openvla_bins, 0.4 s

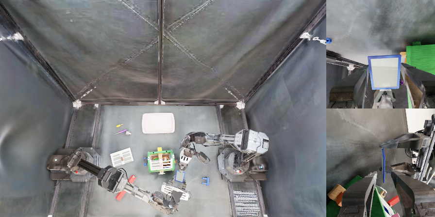R 106 351 1090, -16 93 34, -29 29 -91, 22. L 95 410 1107, 29 -29 91, -95 -23 23, 50. Camera 1243, 3 -44 -90

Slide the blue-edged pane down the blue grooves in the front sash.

128 129 128 128 128 128 85 128 128 128 128 128 128 26
